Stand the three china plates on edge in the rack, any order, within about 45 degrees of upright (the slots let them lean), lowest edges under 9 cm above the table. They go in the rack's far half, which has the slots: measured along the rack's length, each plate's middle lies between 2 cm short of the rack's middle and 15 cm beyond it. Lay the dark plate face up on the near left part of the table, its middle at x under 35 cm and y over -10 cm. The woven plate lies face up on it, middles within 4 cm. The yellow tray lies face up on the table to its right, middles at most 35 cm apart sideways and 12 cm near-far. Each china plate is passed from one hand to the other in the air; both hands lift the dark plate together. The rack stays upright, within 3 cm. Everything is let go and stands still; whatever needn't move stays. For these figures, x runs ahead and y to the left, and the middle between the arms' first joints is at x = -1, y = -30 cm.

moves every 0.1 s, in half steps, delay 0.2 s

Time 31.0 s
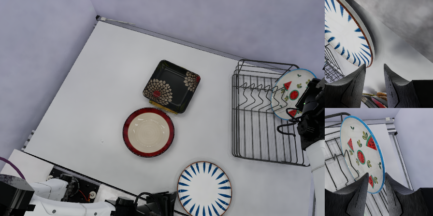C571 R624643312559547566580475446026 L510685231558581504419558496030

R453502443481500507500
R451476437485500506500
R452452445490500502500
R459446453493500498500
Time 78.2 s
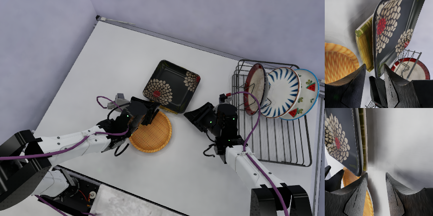C571 R526685310458558570558576472029 L495679317535558573526419552030

R506464538513506502500 L508514504
R500476534511506502500 L510516509
R496492529505504502500 L509516514
R495512521 L508512516
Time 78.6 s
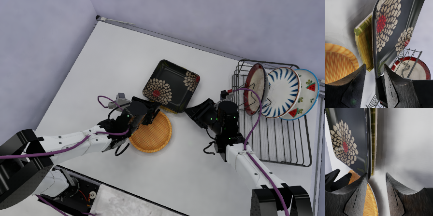C571 R526680315459553574558578476029 L496680317536559572528419552030

R494526517 L509514518
R489528517 L508516521
R487524516496500501493 L508518523500500500492
R483520517498500501493 L508520521500500500492
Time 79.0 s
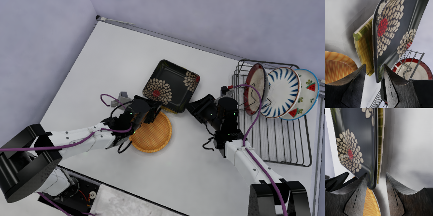C571 R527681319460552575557579476029 L497682319536559572528419552030

R484516510498500501495 L506512515500500500494
R489510506 L503506508
R492508501498500501478 L501500504500500500478
R496506499498500501478 L499500504500500500478
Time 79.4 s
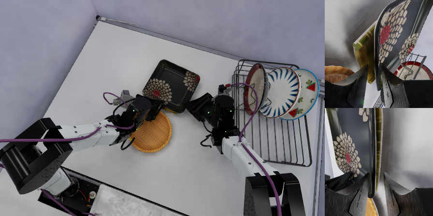C571 R525683321460552575557578476023 L498685322536560572528420552023

R496508499498500501486 L499500503500500500486
R497512497497500499495 L497506499498500501493
R497498497497498499495 L497492499498500501493
R497482497497498499495 L497478499498500501493
